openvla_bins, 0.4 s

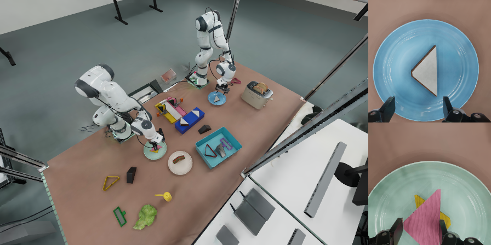R -249 209 1257, 0 55 83, 36 78 -52, 50. L 386 -315 1544, -6 45 89, -93 -35 11, 65. Camera 1204, 0 -55 -83

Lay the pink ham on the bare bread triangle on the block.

189 59 126 128 131 134 152 128 128 128 128 128 128 196
